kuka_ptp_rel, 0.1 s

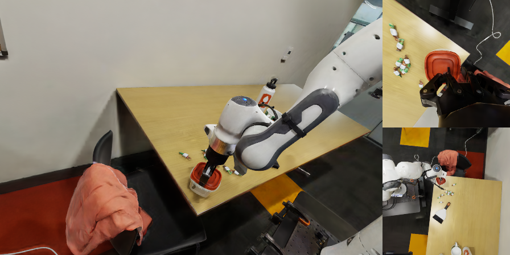R joints 4 24 6 -137 -8 162 -3, 482 97 92, 0 0 -100, -32 95 0, 40. Camera 294 626 662, 43 -71 -56, -70 -65 29

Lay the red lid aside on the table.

PTP_REL {A1 -0.03, A2 -0.12, A3 0.02, A4 -0.18, A5 0.00, A6 0.31, A7 -0.02}
GRIP(40.6)
